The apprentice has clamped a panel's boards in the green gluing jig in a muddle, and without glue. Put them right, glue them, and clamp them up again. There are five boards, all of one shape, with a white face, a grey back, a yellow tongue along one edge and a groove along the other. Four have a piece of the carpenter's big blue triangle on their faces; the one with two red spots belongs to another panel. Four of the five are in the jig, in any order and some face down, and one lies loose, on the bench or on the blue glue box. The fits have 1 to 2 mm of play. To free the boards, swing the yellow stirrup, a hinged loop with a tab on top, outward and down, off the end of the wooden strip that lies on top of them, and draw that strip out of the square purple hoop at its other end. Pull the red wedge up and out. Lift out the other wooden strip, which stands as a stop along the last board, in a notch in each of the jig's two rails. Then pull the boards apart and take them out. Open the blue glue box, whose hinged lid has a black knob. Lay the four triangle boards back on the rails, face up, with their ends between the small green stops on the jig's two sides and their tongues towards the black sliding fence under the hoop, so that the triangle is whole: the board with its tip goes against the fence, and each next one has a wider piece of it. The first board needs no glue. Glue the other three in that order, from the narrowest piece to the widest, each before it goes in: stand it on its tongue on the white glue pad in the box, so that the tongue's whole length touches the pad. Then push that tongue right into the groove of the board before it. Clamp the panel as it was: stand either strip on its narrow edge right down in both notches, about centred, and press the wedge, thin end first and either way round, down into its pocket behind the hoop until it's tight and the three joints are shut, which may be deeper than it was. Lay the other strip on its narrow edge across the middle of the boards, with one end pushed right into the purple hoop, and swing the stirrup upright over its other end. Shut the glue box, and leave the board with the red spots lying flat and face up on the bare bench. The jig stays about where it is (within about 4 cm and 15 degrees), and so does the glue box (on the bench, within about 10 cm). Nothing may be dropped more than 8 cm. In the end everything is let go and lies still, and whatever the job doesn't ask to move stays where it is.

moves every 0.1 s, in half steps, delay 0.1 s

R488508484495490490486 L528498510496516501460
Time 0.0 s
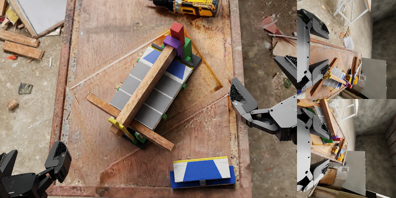C568 R520656322461525589591498541083e575633185 L409658289488559580599501514083e420647171

R478516469487480480486 L559496521489530501460
R484508477492484485487e563482526 L542492520493522502460
R485504479492484485493e565482535 L541486524495522503460e433492552
R480516469488480478500 L558494523491532504460e394472559
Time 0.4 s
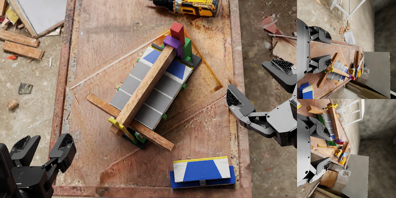C568 R517660317454537581585491552068e583631189 L419658292500563577600502498039e413647180

R483504479494486486500 L541494518493526502462e409470543
R479502479493484488500 L538492521493524502475
R474516468487478480500 L558496523489532501491
R481504480493484488500 L542492520494524500500e438466551
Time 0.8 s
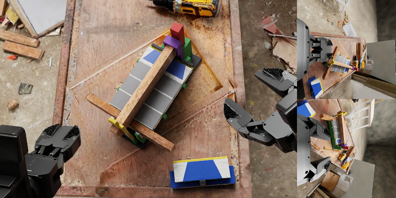C568 R514662312451548573578486561068e590630195 L428658295513568572598502480000e400643189

R479502479493484488500 L538494519493522502500e443462554
R476512468487478480500 L557496520491532504500
R479502479493484488500 L543494518495524503500
R478500481495484488500 L542496520495522503500e465462559
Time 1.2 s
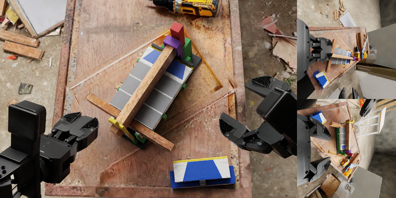C568 R510664306448559562567483572068e595631207 L439656299526572564592502461000e389636205

R475514470489480480500e516512590 L558502523489530503500e465452579
R479504479492484485500e512510576 L541498518493524504500
R484498489497486489500 L529518521497514503500
R483506480493484488500 L532544528498510501500e496490520
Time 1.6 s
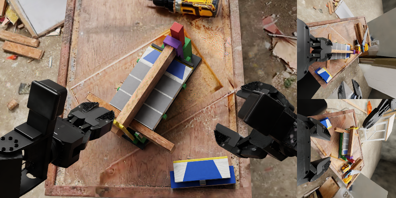C568 R506667301449569552557481580068e596633220 L447658303534575556585501447000e385630215

R480508476492482485500 L540556528496512501500e488480521
R484502489496490491500 L518536516497506503500
R480504482493486488500 L507512504
R476514468487478480500 Le477476502
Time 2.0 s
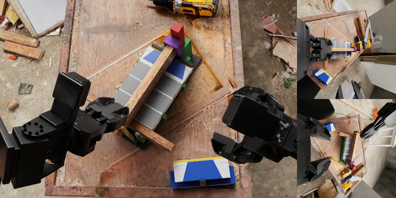C568 R502670295450576541546483587068e594635234 L452665307536577553583500444000e384628217

R478514475487476473500e499440691 Le468466501
R480514476486476469500e484422708 L494502500
R481514465481470463500e460418713
R484514462481466459500e437414705
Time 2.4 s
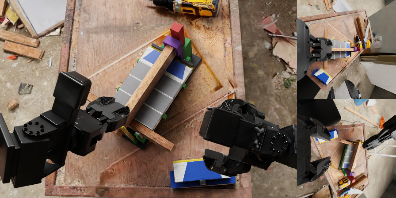C568 R496673288453583529531486594068e591629256 L452665307536577553582500443000e381624218

R487516465480466455500e420412691 Le481476501
R488522470482466455500e407414667 Le477472502
R484534475485468458500e399432629 L496502501
R481542478489472466500
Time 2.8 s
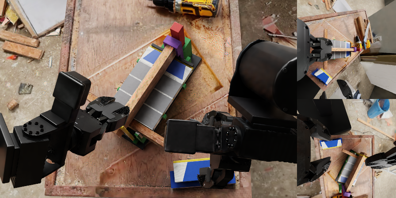C568 R492677280471595508507494600068e579619280 L452665307536577553582500443000e379622218

R487530486493484481500
R493528494496492491500
R493532496497496495500e485492510 Le487484501
R490532491497496495500e486488513 Le487482501
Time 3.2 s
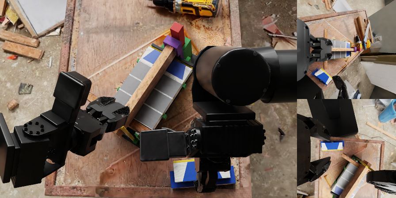C568 R489684277479598501499498600068e568616288 L452665307536577553582500443000e378621218

R493522494
R495520495499496498500
R495518495
R495514495496498499500e494478515
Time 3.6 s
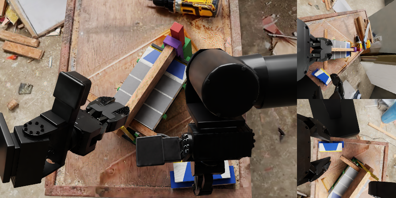C568 R488689276481598501496498600068e566615290 L452665307536577553582500443000e377619218

R495512495e496466522
R499510502501498496500
R501512498
R496510499 Le492488500
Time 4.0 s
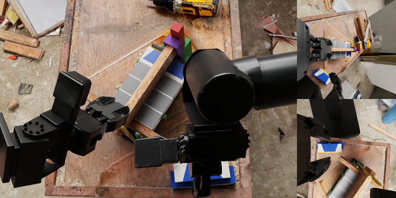C568 R487691276482598499496500600068e565612292 L452665307536577553582500443000e377619218

R498504499e499480512 Le492488500
R499502496e499478512
R503500505
hold
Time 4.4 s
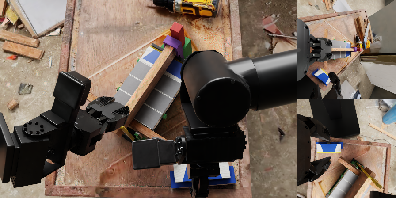C568 R487692276483598499496500600068e564610293 L452665307536577553582500443000e376618218

hold
hold
R496524499 L502504501
R492550498 L502510501
R494564486 L502518501
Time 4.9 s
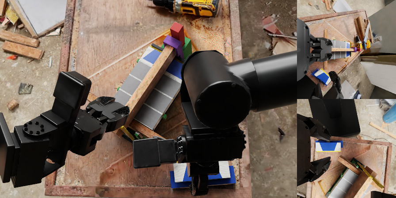C568 R486696277482598501496499600068e564611293 L452666307536577553583501444000e376618218

R494564484496498499500e487506501 L503524497
R498540487e489488509 L503524497
R502512499 L501522496
L501516498
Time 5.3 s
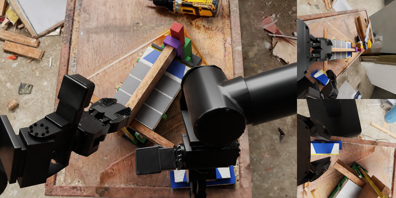C568 R486704275483599499495500600068e562613292 L452669307536577553582501443000e376619217

L501512496
Re495482511 L489504480
Re494480513 L477500462501500498500
L467500449505500497500
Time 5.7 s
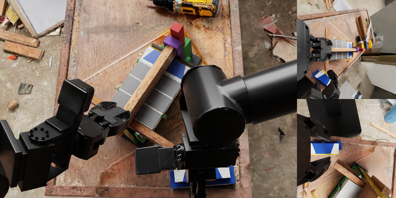C568 R485704275483598499495501600068e562611293 L450671305536576553583500444000e375618214

L461506439505500495500
L462512437503500497500
L461520439505500497500
L463526440505500495500
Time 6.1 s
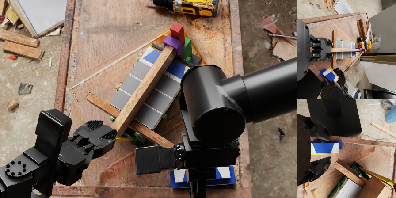C568 R486704275483599499495500600068e561610294 L442671294539572558583500444000e367606197

Re496486507 L461536433503500497500
Re495484509 L480526455
L484536456501502498500
L479540457505502495500
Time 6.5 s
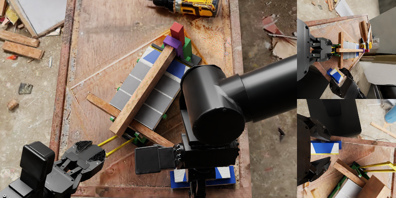C568 R486704275483599499495500600068e561608295 L437675286541568561583501444000e364595186

L469558441501500496500
L474564447501500496500
L478566454503500497500
L482560462503500497500
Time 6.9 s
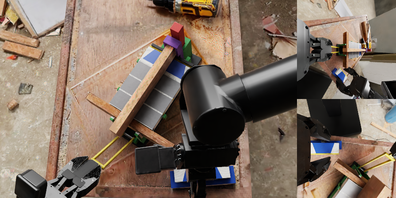C568 R486704275483599499495500600068e561608295 L431686277542564564583501444000e363591183

L490552470501500496500
L495544480501500496500
L498538485501500496500
L499530487501500496500
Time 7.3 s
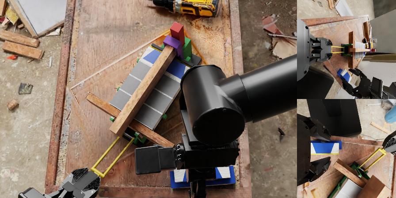C568 R485704275483598499495500600068e561608295 L428694274544562565583500444000e364594181

L501524490
L502516492
Re496490505 L504512495502502499500
Re496490505 L503512497
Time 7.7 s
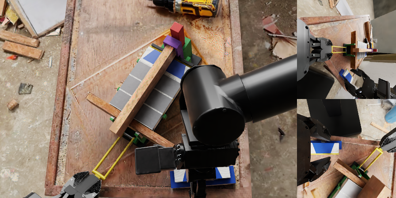C568 R485704275483598499495501600068e561608295 L428697273544561566583501444000e365597181

L502516494
L502516494
L504516495
L504514495501500498500
